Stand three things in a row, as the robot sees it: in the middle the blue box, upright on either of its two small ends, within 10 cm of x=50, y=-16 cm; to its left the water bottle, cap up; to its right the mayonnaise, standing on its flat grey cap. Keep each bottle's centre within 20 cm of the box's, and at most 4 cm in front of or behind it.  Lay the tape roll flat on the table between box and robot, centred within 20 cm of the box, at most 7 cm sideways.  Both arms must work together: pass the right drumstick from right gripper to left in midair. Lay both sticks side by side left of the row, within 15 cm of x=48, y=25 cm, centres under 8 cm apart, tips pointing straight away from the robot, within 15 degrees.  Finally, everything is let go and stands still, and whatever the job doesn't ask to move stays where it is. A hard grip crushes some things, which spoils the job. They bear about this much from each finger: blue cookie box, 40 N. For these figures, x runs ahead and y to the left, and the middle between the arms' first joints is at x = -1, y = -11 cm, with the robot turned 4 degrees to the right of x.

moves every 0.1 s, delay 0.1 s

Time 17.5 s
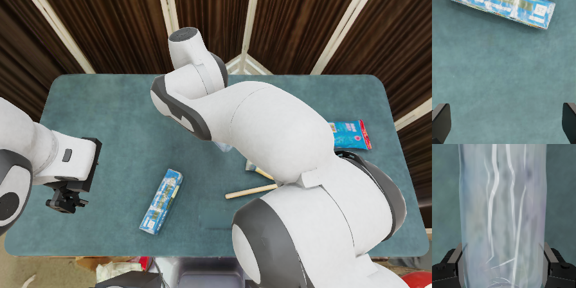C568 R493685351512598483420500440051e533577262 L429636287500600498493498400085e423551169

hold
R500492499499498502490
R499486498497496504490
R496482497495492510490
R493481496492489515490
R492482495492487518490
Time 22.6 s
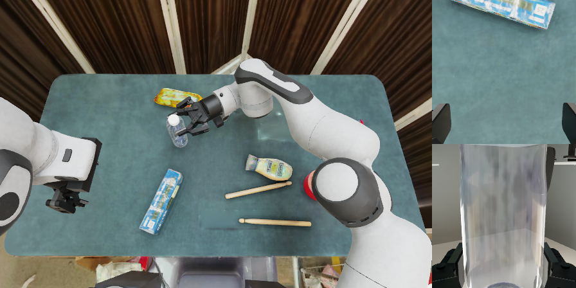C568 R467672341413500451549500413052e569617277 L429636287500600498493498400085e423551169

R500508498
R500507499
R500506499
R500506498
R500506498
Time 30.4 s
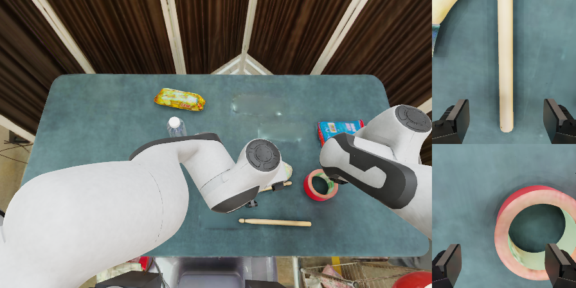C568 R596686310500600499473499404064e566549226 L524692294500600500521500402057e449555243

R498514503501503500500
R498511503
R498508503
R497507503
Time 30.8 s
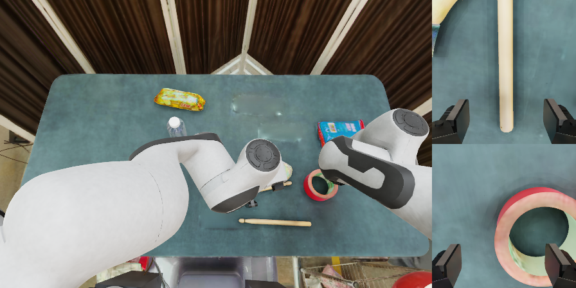C568 R597688310500600500473500404064e567549227 L524692294500600500521500402057e449555243

R497506503
R497506503
R498505502
R499503502
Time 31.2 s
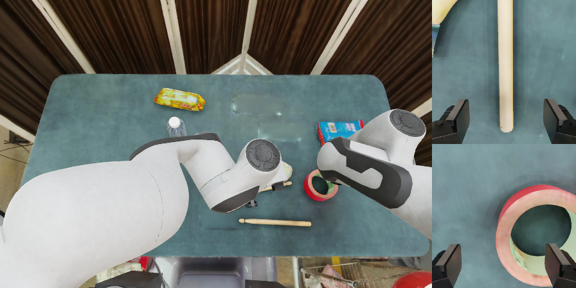C568 R596689311500600500471500404064e567550227 L524692294500600500521500402057e449555243

hold
R501499501
R501498501
R501498501
R501498501
R501498501
hold
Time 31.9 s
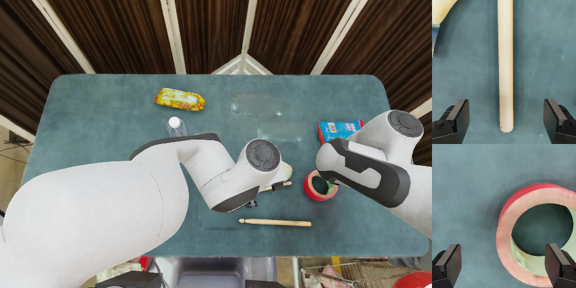C568 R596690311500600500471500404064e567550228 L524692294500600500521500402057e449555243

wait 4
L499508499
L499517499
L500526499500499500500
L500533499
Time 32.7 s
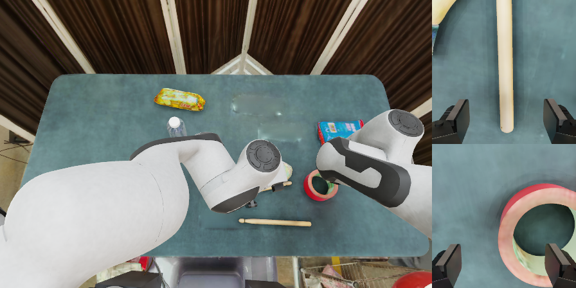C568 R596689311500600501471501404064e567550228 L524693294499600500519500402057e450556244

L500536500
L501535499
L502531499
L503526500
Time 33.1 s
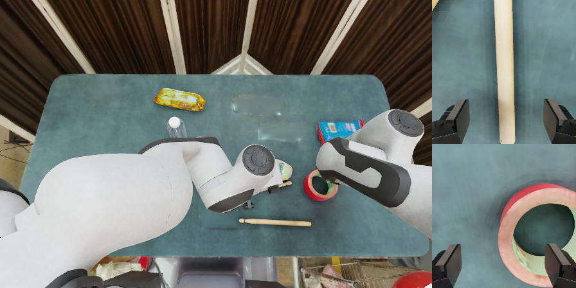C568 R596689311500600501471501404064e567550228 L523702293500600499519499402057e452559248

L504520501
L504515502
L505511503
L505508504
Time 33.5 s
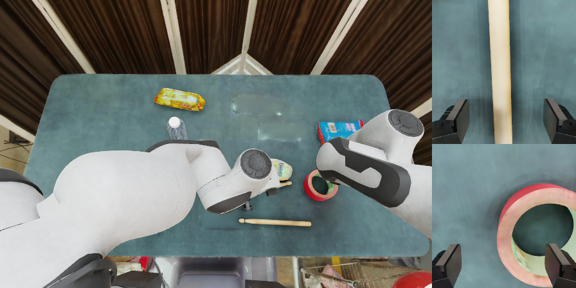C568 R596690311500600500471500404064e567550228 L523705293500600499519499402057e453561250

L504506504
L504506503
L503506503
L503506503
L503506502501498500460
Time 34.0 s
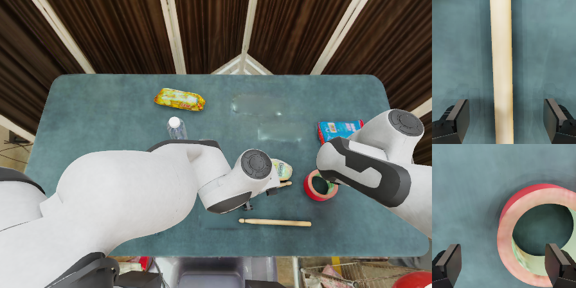C568 R596689311500600500471500404064e567550228 L523706293500600499520499402057e454562251

L503505501500499500460
L502503501500499500460
L501501501500499500460
L500499501500500500466
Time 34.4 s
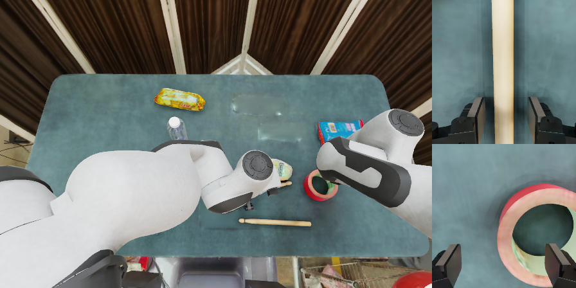C568 R596689311500600500471500404064e567550228 L524707293500600499521500402024e455562251

L499499500500500500476
L499499500500500500485
L499499499500500500485
L499499499500500500485
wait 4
L499494499
L499488499
L499476499
L499465499
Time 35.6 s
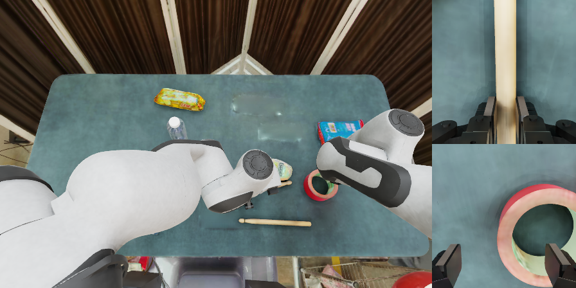C568 R596689311500600500471500404064e567550228 L525706294500600500522500402014e454561250

L498450497
L495440496
L493452495
L491468494
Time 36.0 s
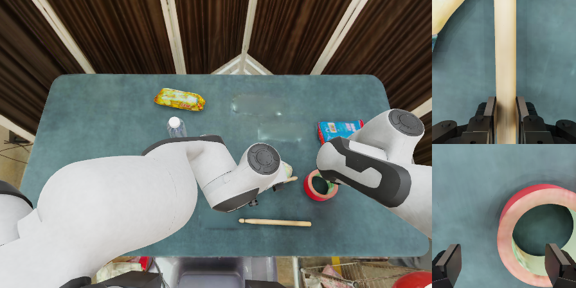C568 R596689311500600500471500404064e567550228 L526693295501600502523501403014e452557245

L490485492
L491496490497502501490
L492499490496502500490
L494498493
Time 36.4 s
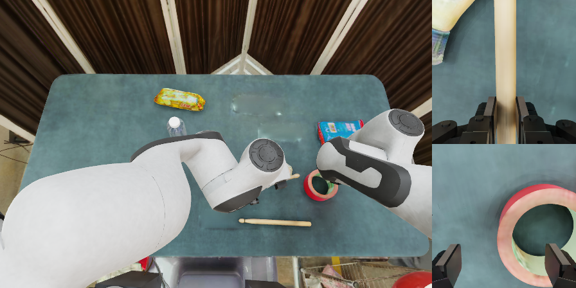C568 R596689311500600500471500404064e567550228 L525690294500600501522501402014e450555242

L496496497
L498495500
L500496500
L501498500
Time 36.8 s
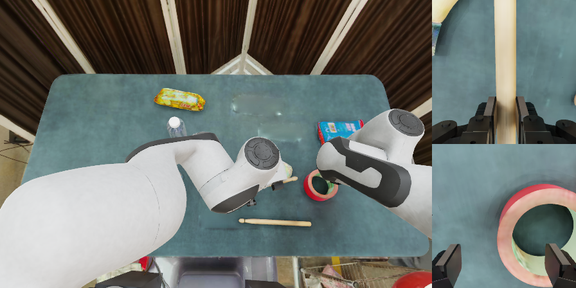C568 R596689311500600500471500404064e567550228 L524689294500600499521499402014e449554241

hold
hold
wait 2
L498488501500498500490
L496474501500496500490
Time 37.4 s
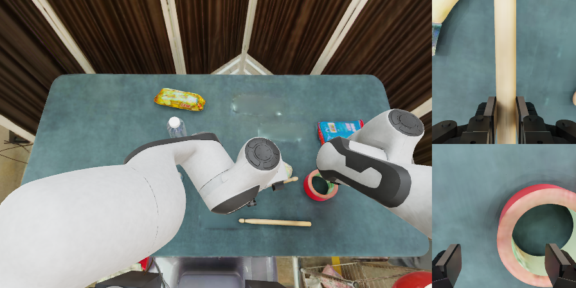C568 R596689311500600500471500404064e567550228 L524689293500600499521499402014e448553239

L488453503501493500490
L480436504501490501490
L473426504502488501490
L468422504502486501490
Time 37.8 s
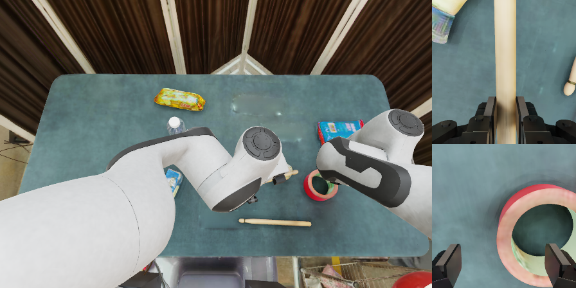C568 R596689311500600500471500404064e567550228 L521675294500600498530498405014e444549231

L459427503502485501490
L453434503502484501490
L449449503502485500490
L448462504502487500490
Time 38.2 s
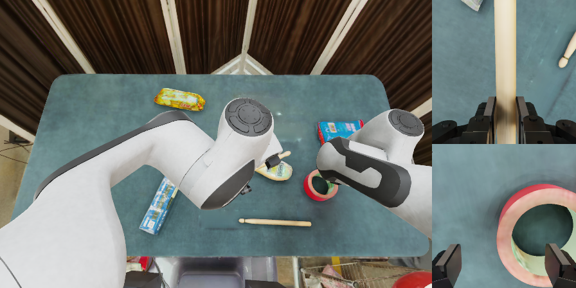C568 R596689311500600500471500404064e567550228 L510654296500600498545499411014e438544215

L449471504502488500490
L463482503501491500490
L464486503501491500490
L462488503501491500490
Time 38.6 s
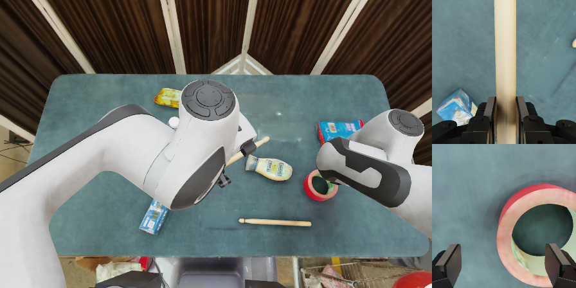C568 R596689311500600500471500404064e567550228 L497647297500600499554500416014e434543204

L456488505501489500490
L464489504501491499490
L462490505501491499490
L460491504501490499490
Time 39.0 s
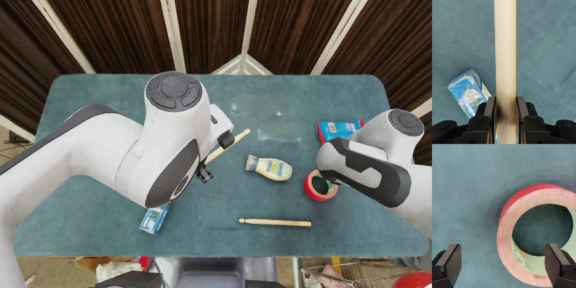C568 R596689311500600500471500404064e567550228 L486645298500600499562499422014e432543199

L454492505501489500490
L463493504501491500490
L462494504501491500490
L460496504501490500490
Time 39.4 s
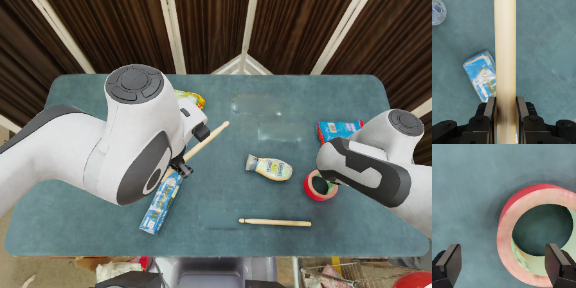C568 R596689311500600500471500404064e567550228 L475643300500600499570499428014e431543195

L454496505501489500490
L463497504501491500490
L460498505501491500490
L458499505501490500490
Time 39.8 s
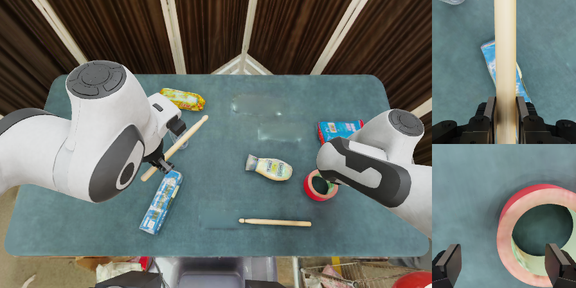C568 R596689311500600500471500404064e567550228 L465643301500600499576499435014e430544192

L452500506501489501490
L461500505501491501490
L460502506501491502490
L458504506501491502490
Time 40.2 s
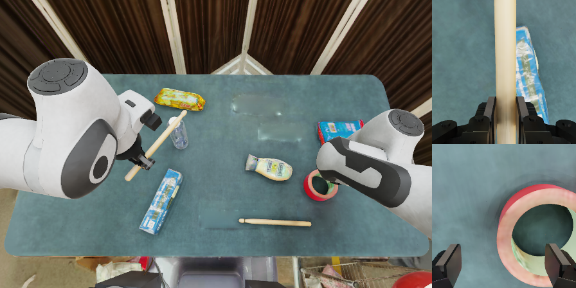C568 R596689311500600500471500404064e567550228 L453644302502600498583497444014e430544191

L451507507502490502490
L460505507502492502490
L459509508502491503490
L458512509503491503490
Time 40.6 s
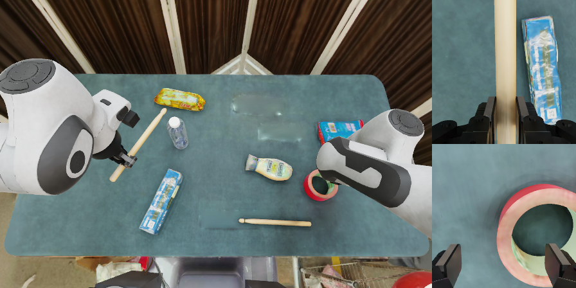C568 R596689311500600500471500404064e567550228 L442646302503600497588496452014e430544191

L454516511503490503490
L462514510502491503490
L463520510502491503490
L464525511502490503490
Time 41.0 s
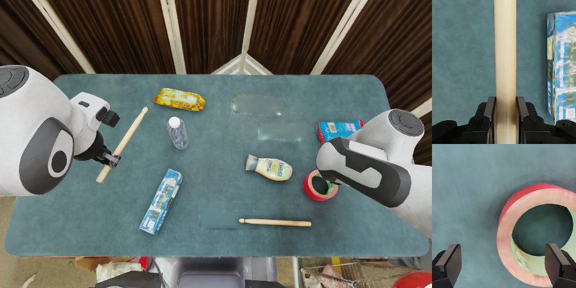C568 R596689311500600500471500404064e567550228 L431650303502600498592497460014e430544193

L461531512501489503490
L468526511501491503490
L471531511501491503490
L473535511501490503490
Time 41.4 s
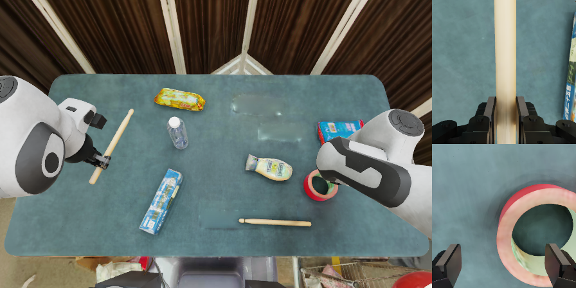C568 R596689311500600500471500404064e567550228 L423657304502600499595497468014e429543198

L472541511501488503490
L477534509501491503490
L479537509501491503490
L480540510501490503490
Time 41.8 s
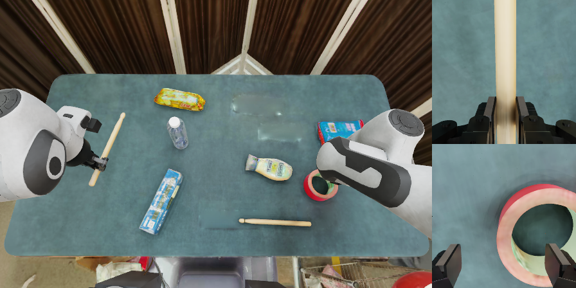C568 R596689311500600500471500404064e567550228 L417667305502600499597497477014e428542205

L479545510501489503490
L482537509500492503490
L482539508500492502490
L482542509501491502490
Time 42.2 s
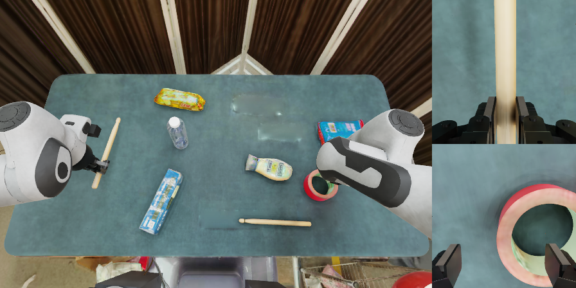C568 R596689311500600500471500404064e567550228 L413678305502600499599498485014e426543215

L481547510501490503490
L484538508501492503490
L487540508500493503490
L489538509501494502490
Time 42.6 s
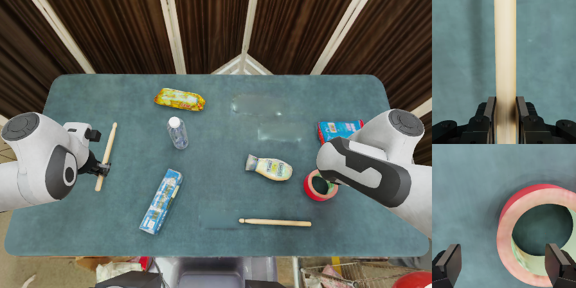C568 R596689311500600500471500404064e567550228 L410689305502600499600498493014e423545225

L490537509501494502490
L490535509501495502490
L490531509500496502490
L491523510501497502490
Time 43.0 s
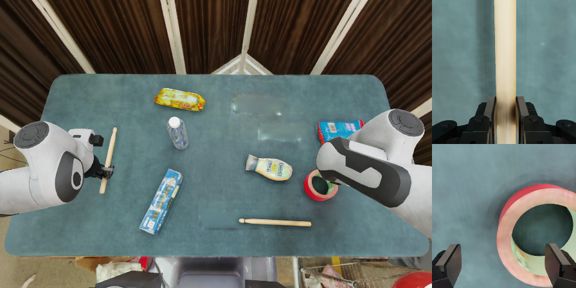C568 R596689311500600500471500404064e567550228 L409698305502600499600498498014e421547233

L492519512501498502490
L493516512
L494515512
L494515511
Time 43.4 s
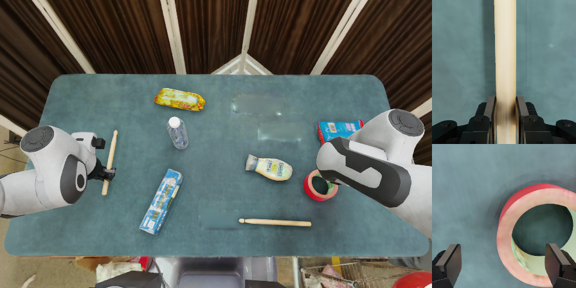C568 R596689311500600500471500404064e567550228 L409701305502600499600498499014e420549237

L494514511
L494514511
L494514511
L494512511
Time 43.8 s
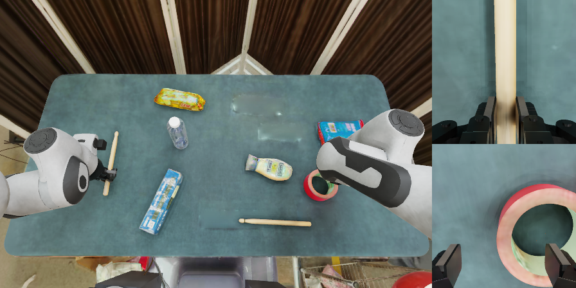C568 R596689311500600500471500404064e567550228 L409704305502600499600498499014e419550239

L494510511
L494508511
L494506511
L495505511
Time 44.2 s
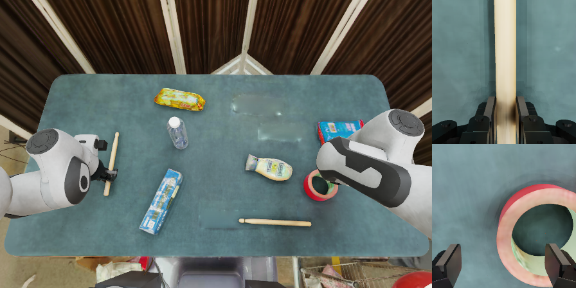C568 R596689311500600500471500404064e567550228 L408705306502600499600498499014e419551241

L496505509
L498504506
L500503503
L501501501
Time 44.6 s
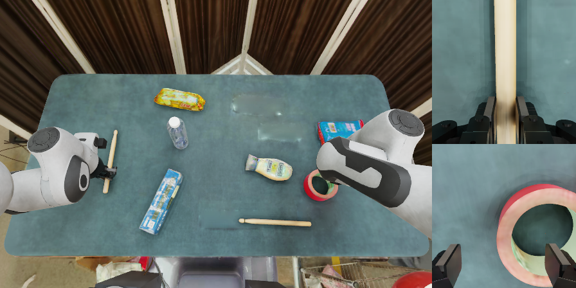C568 R596689311500600500471500404064e567550228 L407706308500600500600500500014e418552243

hold
L501499499
hold
hold
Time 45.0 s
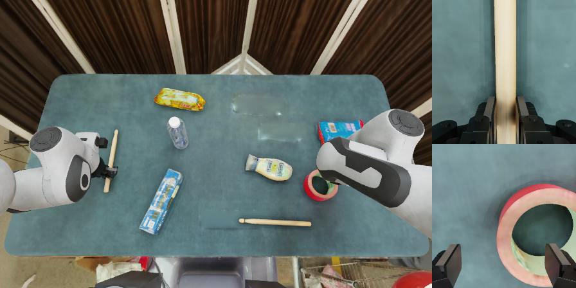C568 R596689311500600500471500404064e567550228 L407707308500600500600500500014e418552244

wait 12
R499507500499499500500
R498514500500498500500
R498523501500497500500
R498531501499496500500
R500534502499496500500
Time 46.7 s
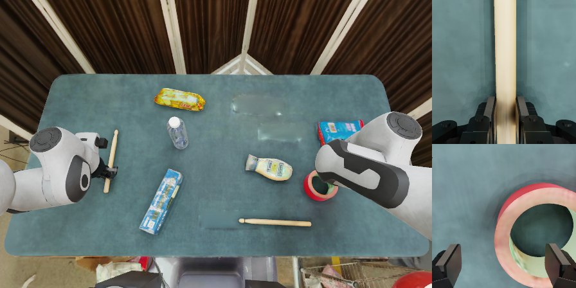C568 R595692310499600501472501404064e568551229 L407707308500600500600500500014e418552244

R501535503499497499500
R502532504499497499500
R502528504
R502523505
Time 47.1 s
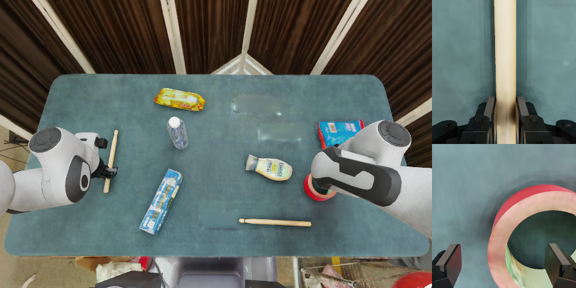C568 R595700309499600501474500403064e572553233 L407706308500600500600500500014e418552243

R502519506
R503514507
R503510507
R503508507
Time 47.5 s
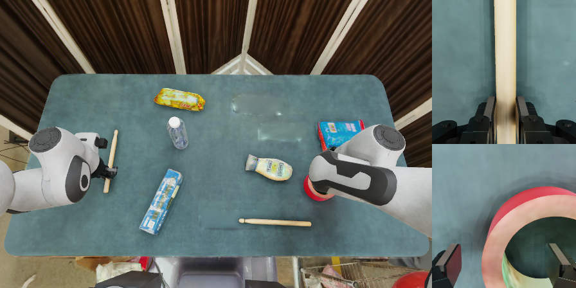C568 R595703309498600501475500403064e573555235 L407706308500600500600500500014e418552243

R503507508
R503507507499500498460 L500500500500500500523
R503507507499500498460 L500500500500500500523
R502507506499501499460 L500500500500500500523
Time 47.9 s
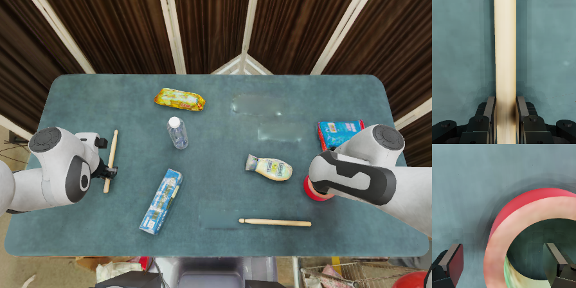C568 R595703310499600501476500403052e573556236 L407706308500600500600500500024e418552243

R501505505499501499460 L500500500500500500514
R501503503499501500460 L500500500500500500505
R501501501500501500468
R500499499500500500478
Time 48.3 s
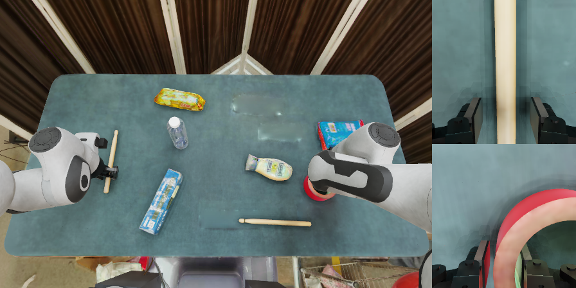C568 R595705311500600500475500403015e574557238 L407706308500600500600500500038e418552243

R500498498500500500485
R500498498500500500485
R500498498500500500485
R500498498
R500498498
R500498498
R500498498
R500493498 L500488500
R500488498 L500477500
R500476498 L500458500
R499464498 L501444499
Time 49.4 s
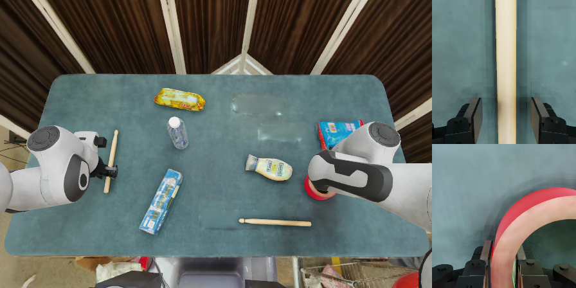C568 R596704312500600500475501403015e573556236 L407703308500600499600500500038e419550239

R498450497 L501434498
R497440496 L502430497
R496452495 L503449496
R496467494 L504469496
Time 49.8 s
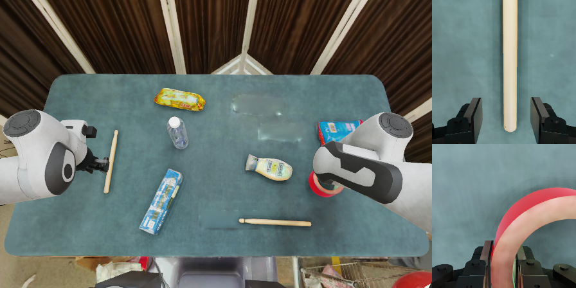C568 R597691313501600500474501404015e569552231 L406684309499600500600501500038e422545226

R495484493 L505489496
R494495493499498503490 L505500496
R495500494499498503490 L505504497
R495499495499499503490 L505504499
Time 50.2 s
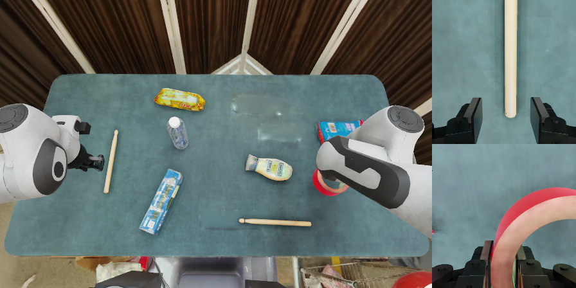C568 R596688312502600500474500403015e566550227 L406681308499600500600501500038e424543219

R496498497 L504502500
R498497499 L503502501
R499497500 L503501502
R500497500 L502501502
